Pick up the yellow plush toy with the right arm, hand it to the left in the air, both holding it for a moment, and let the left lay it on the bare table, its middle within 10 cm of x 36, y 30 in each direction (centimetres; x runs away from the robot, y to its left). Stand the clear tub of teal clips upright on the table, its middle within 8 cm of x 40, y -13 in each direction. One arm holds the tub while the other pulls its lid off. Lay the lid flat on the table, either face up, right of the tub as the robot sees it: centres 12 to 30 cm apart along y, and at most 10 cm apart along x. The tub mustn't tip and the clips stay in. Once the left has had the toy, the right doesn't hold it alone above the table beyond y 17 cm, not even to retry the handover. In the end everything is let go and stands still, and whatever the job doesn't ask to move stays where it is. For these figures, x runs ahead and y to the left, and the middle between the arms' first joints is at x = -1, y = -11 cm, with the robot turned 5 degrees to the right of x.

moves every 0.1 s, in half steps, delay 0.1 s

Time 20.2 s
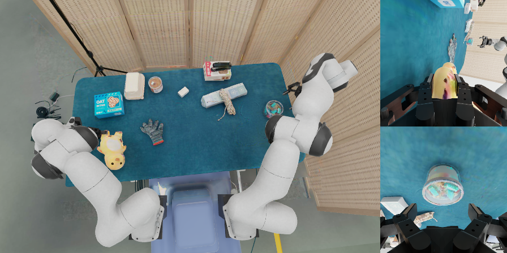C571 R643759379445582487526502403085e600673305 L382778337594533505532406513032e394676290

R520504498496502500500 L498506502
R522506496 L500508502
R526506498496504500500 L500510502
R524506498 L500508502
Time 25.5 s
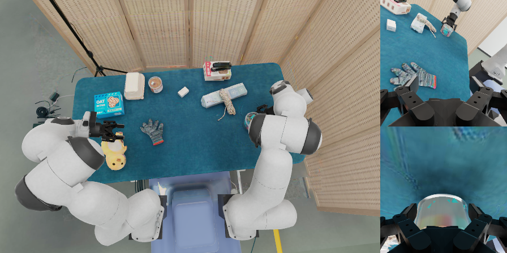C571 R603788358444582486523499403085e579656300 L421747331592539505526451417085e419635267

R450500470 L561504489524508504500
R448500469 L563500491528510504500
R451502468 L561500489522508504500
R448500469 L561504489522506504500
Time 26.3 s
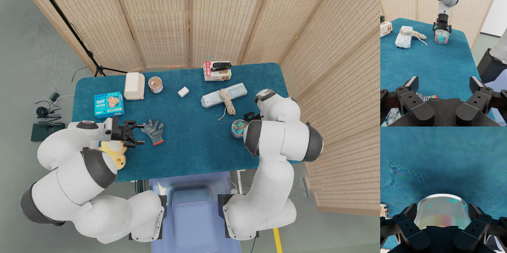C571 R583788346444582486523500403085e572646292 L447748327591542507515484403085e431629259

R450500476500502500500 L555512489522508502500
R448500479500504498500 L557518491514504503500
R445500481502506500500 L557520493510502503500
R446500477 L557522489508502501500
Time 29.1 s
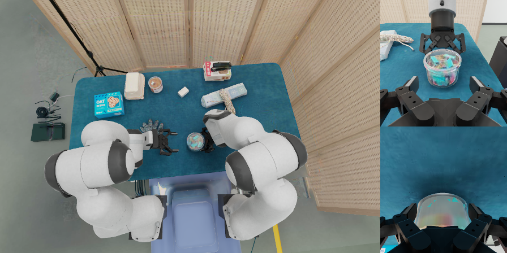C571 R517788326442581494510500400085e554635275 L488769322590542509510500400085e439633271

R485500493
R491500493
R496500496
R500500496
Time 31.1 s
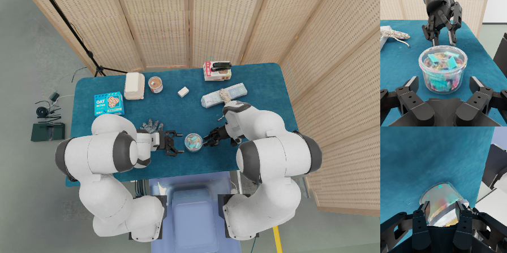C571 R525777325423560478479444420038e563636278 L495778323590542508509500400085e439638280

R508494505452528516500 L504508504
R512492505454530518500
R513494507452530516500
R512494505452530516500
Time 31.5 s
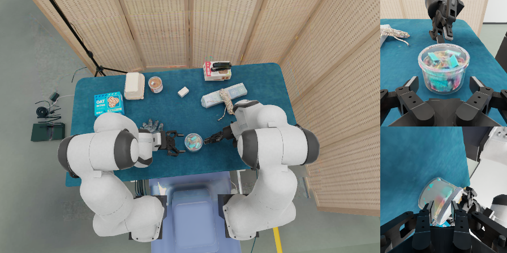C571 R527775325412542478473417452029e566642287 L496779323590542508509500400085e439640282

R509492507454530516500
R511492507454530518500
R514494505454530518500
R510498505473516510500
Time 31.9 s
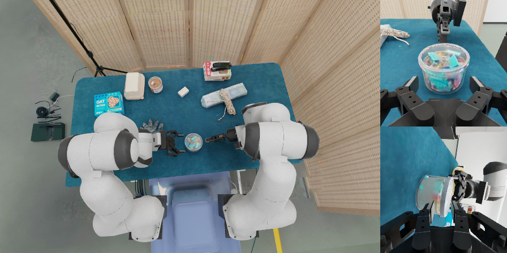C571 R529773326404524488477403490029e570646292 L496779323590542509509500400085e439640282

R504500502494504501500
R498496504
hold
R504502500
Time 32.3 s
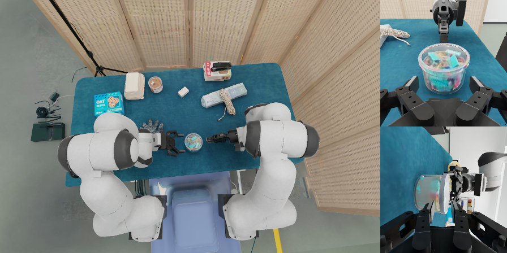C571 R529773326403521491479402498029e572648294 L496779323590542509510500400085e439640282

R504502502
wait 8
R488502497 L510500501
R478506496 L516500501
R476508496 L516502499
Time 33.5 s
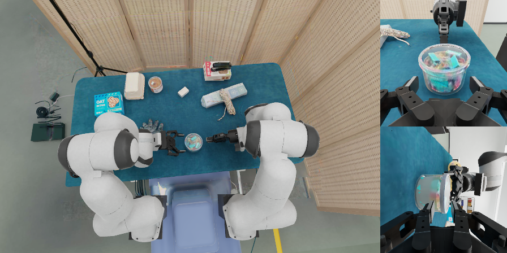C571 R528773326403521491479402498029e572648294 L498779324590542509510500400085e439640283

R482506498 L514502501
R488502501 L512502501
R486502499 L514500501
R484502497 L514502501
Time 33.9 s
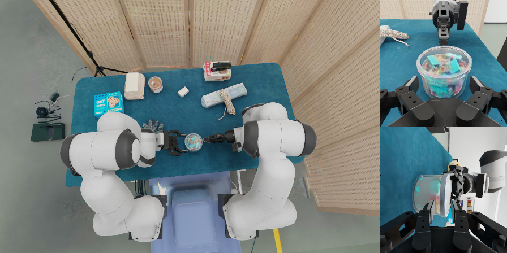C571 R525774326403521491479402498029e570648295 L500780324590542509510500400085e441640283

R486502497 L514500501
R488500499 L514502501
R494500499 L510500501
R496500500500500500471
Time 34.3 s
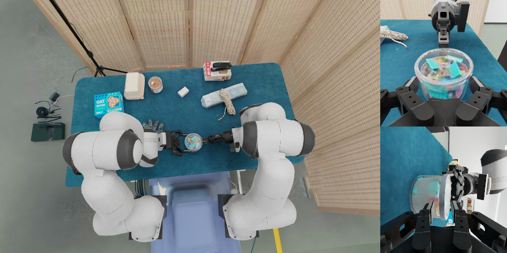C571 R522775326403521491479402498029e569649295 L503780324590542509510500400085e442640283

R500498498500500500471
R500498500500500500475
R500498498500500500484
R500500498500500500493
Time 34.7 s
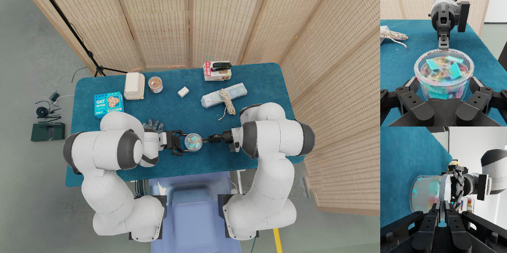C571 R522774326403520491480402498006e569648294 L504780324590542509510500400085e442640284

R500500498500500498495
R500500500500500498495
R500500500500500498495
hold
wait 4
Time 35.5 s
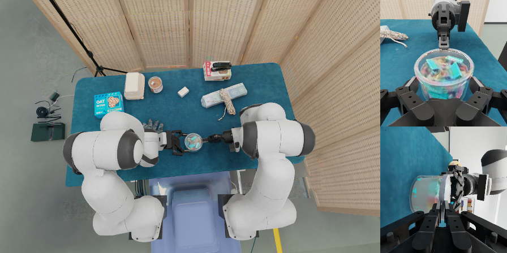C571 R522774326403521491479402498005e569648294 L503780324590542509510500400085e442640283

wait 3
R498500500 L502500500
R496500500 L506502501
R496500498 L508502501
R494500497 L508502501
R494500499 L510502501
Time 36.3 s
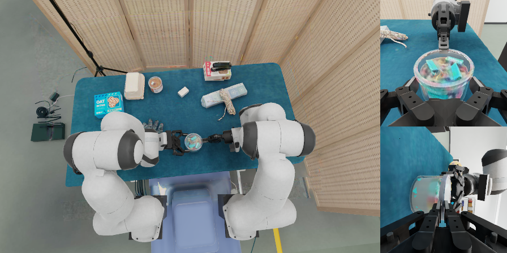C571 R522774326403521491479402498005e569648294 L504780324590542509510500400085e442640283

R492500499 L512502501
R492500499 L516502501
R490500497 L518502502
R490500497 L518502502
R488500497 L516502501
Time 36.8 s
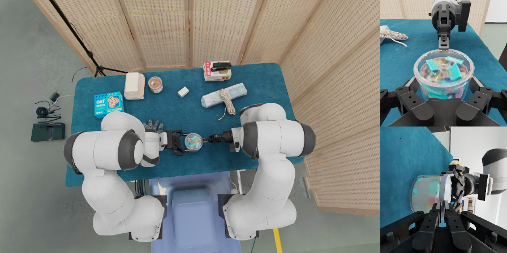C571 R522774326403522491478402498005e569648294 L504780324590542509510500401085e442640283

R488500497 L516502501
R488500497 L516502501
R488500497 L516502501
R488500497 L516502501
R488500497 L516502501
R488500497 L516502501
R488500497 L516502501
R488500497 L516502501
R488500497 L516502501
R488500497 L516502501
R488500497 L516502501
R488500497 L516502501500502500492
R488500497 L516502501500502500492
R486500497 L516502499500502500493
R486500497 L516504499500502500493
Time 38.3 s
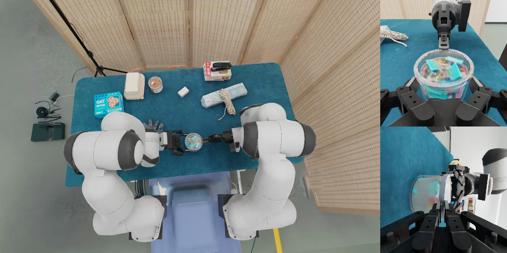C571 R523774326403522491478402498005e569648294 L504780324590542509510500401084e442640283

R486500497 L516504499500502500493
R486500497 L516504499
R486500497 L516504499
R486500497 L516504499
R486500497 L516504499
R486500497 L516504499
R486500497 L516504499
R486500497 L516504499
R486500497 L516504499
R486500497 L516504499
R486500497 L516504499
R486500497 L516504499
R486500497 L516504499
R486500497 L516504499
R486500497 L516504499
R486500497 L516504499
R486500497 L516504499
R486500497 L516504499
R486500497 L516506499
R486500497 L516508499
R486500497 L516512499
R486500497 L516514499
R486500497 L516518499
R486500497 L516520499
R486500497 L514520499
R486500497 L514520499
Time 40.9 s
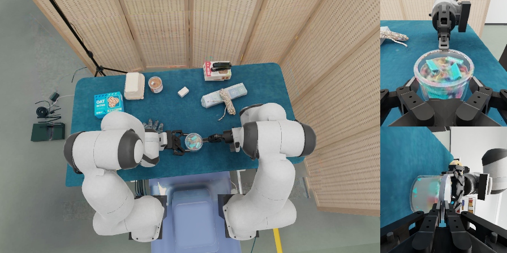C571 R523774326403522491478402498005e569648294 L504780324591541509510500401084e442640284

R486500497 L514520499
R486500497 L514520499
R486500497 L514520499
R486500497 L514520499
R486500497 L514520499
R486500497 L514520499
R486500495 L514520499
R486500495 L514520499
R486500495 L514520499
R486500495 L514520499
R486500495 L514520499
R486496495 L514520499
R486490497 L514520499
R486486495 L514520499
R486482495 L514520499
R484480495 L514520499
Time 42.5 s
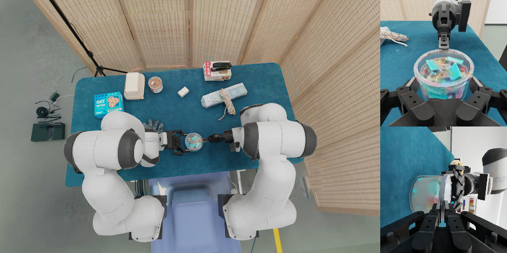C571 R523774326403523492477403498005e569647293 L505780324591541509510500401084e442641284

R484480495499498506495 L512520499
R484476495499498506495 L512520499
R486476495499498506495 L512520499
R486476495 L512520499
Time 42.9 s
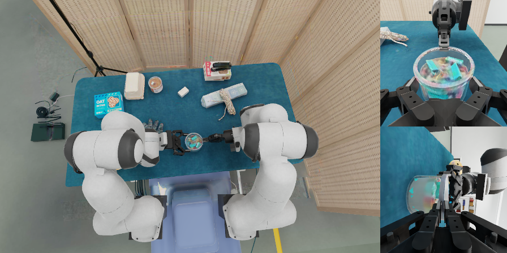C571 R522772326403522492478403498005e569646292 L505780324591541509510500400084e442641284

R490486497 L510520499
R500488498 L502520496e501508510
R502484498 L502518498
R502486498 L500518498
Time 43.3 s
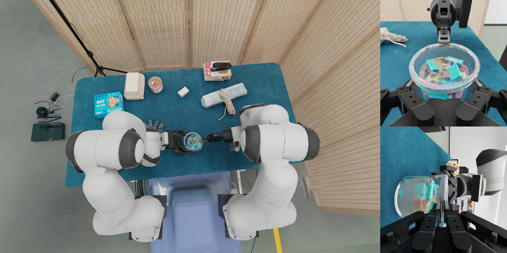C571 R521769326403521491479402498005e569644290 L506780325591540509509500400083e443641285

R502494498 L500518498
L500518498
L500518498
L500518498
L500518498
L500518498
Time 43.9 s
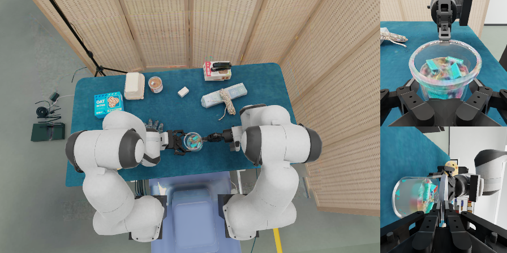C571 R521767326403521491479402498005e569643288 L506780325591540509509500400083e443641285

L500518498
L500518498
L500518498
L500518498
L500518498
L500518498
R520494502 L500510498
R540488505 L500500500
R562484507500500496496 L500500500500500504514
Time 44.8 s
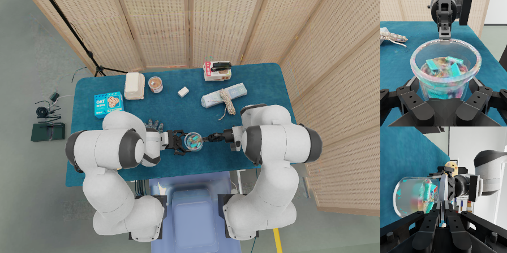C571 R523767326403521491479402498005e570643288 L506780325591541509509500400083e443641284

R568482506501500492496
R560484505501500490496
R560488505499500490496
R564494506499500488496 L498500500
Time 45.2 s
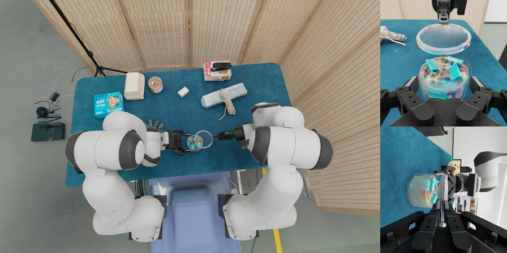C571 R537764327404526491474403497005e575640285 L506780324590542508509500400085e443640284

R566494506501500488496
R564502506501500488496 L486494499
R562514505501500486496 L474488498
R562522507501500486496 L466484497
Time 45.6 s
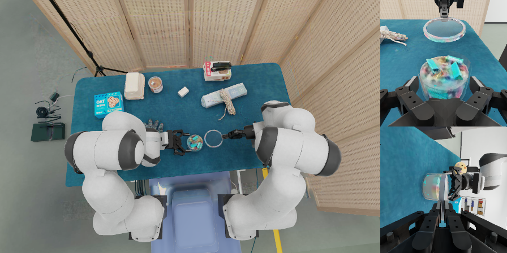C571 R551764328407534491466406497005e578639283 L504779324590542509510500400085e443640283

R562526507501500486496 L470476495
R562532507501500486496 L478472496
R558536507501500486496 L478468496
R538544505501498492496 L480452496
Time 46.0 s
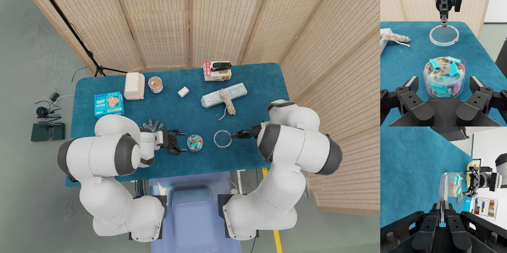C571 R564770330411544492456410496005e580641285 L499774324590542509510501400085e442636277

R522554504 L484438495
R506540503500500498496 L492454495
R501528506 L492462495
R499514506 L492466497
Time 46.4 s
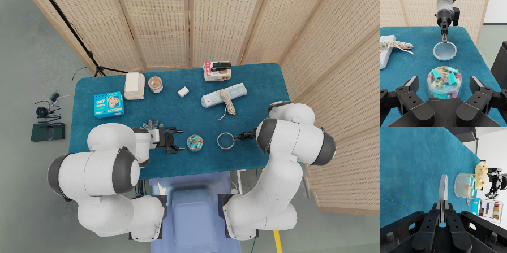C571 R569779330412547491454412496005e582647292 L496764324590542509510501400085e443630265

R498522502 L490454501
R498518502 L492470497
R500512504 L497482494
R500510504 L496484498
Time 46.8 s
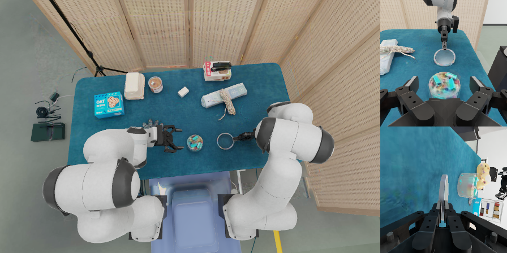C571 R569782330412546491454411495004e582649294 L495757324590542509510501400085e445627258

R500514504 L494476499
R498514504 L494480497
R498514502 L494486497
R498514502 L496486500
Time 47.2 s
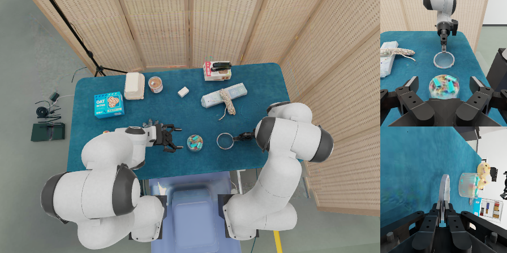C571 R569783330412546492454411495005e583650294 L494753323590542509510500400085e445626254

R500514502 L496484500
R500514502 L496484498
R498512502 L496492498
R498508502 L496498498
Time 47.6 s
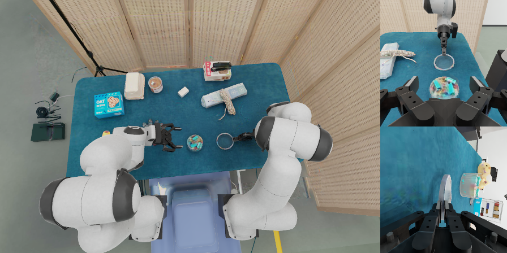C571 R569785330412546492454411495005e583650295 L494750324590542509510500400085e446625251

R498508502
R500506502
R500506502
R500506502
R500506502
R500506502
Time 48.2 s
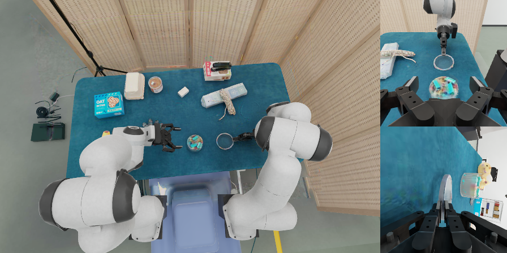C571 R569785330412546492454411495005e583651295 L494750323590542509509500400085e446625251

R500506502
hold
hold
hold
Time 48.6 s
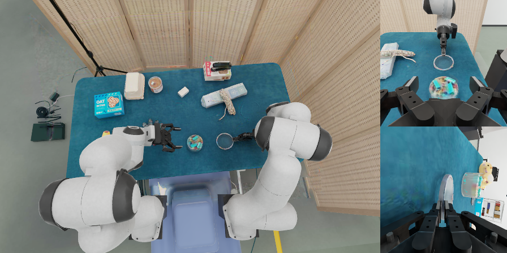C571 R569786330412547492453412495005e583651295 L494750323590542509509500400085e446625251

hold
R498498500500500500514
R498498500500500500512
R502496500500500500511
R502492500
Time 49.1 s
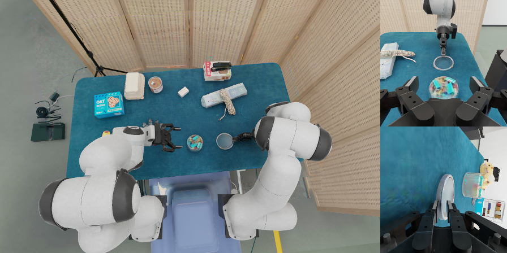C571 R569786331412548492453412495016e583651295 L494750323590542509509500400085e446625251

R522488502
R538484503
R540454501498500502534
R528428500498500504534
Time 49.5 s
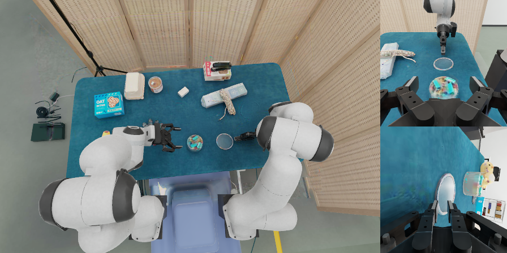C571 R574784331413548492452412495019e584650294 L494750323590542509509500400085e446625251

R516406499500498502530
R516404497498498500521
R517408493498500500513
R514410495
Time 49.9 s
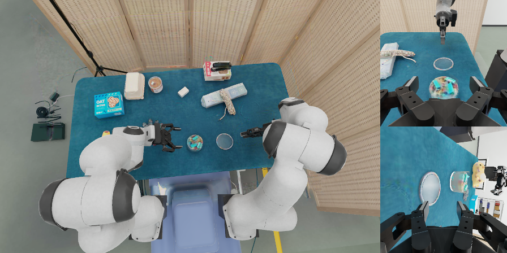C571 R579767332412548492452412495049e585642285 L494750323590542509509500400085e446625251

R506446495
R501482494
R497504494
R498498496
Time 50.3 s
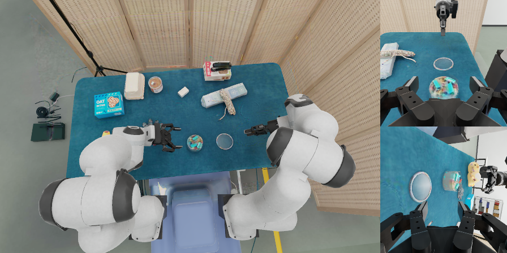C571 R580759332413548492452412496051e585637278 L494750323590542509509500400085e446625251

R500490500
R500494498
R498498496
hold
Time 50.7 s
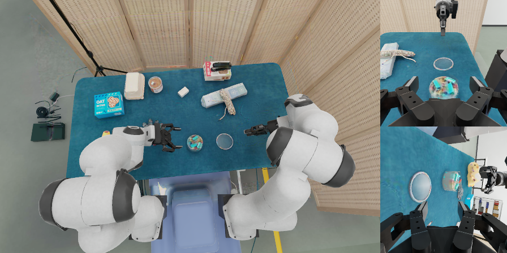C571 R580758332412548492453412495051e585637279 L494750323590542509509500400085e446625251

hold
hold
hold
hold
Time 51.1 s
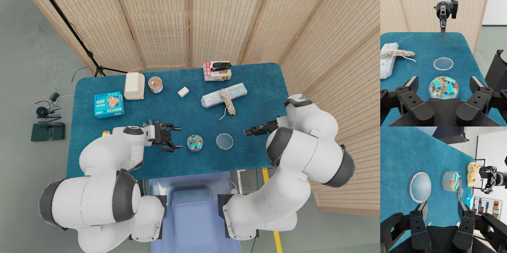C571 R580758332412547492453412495051e585637279 L494750323590542509509500400085e446625251

hold
hold
hold
hold
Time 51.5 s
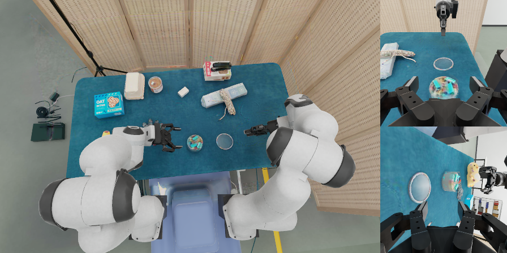C571 R580758332412547492453412496051e585637278 L494750323590542509509500400085e446625251

hold
hold
hold
hold
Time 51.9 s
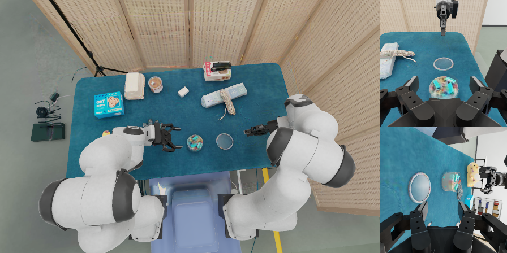C571 R580758332412547492453412496051e585637278 L494750323590542509509500400085e446625251

done
